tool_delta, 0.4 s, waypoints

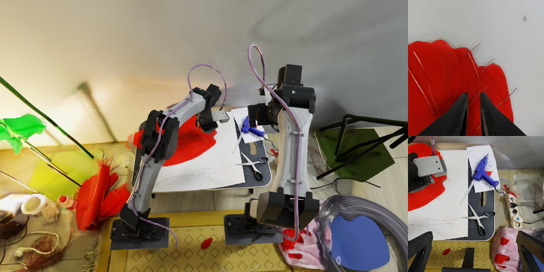R 196 581 458, -4 88 47, 100 1 7, 90. L 10 831 590, 13 99 8, 40 2 -92, 13. Camera 902, -1 83 56, 100 2 0

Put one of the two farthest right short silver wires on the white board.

R500500500 L506434521502507475501
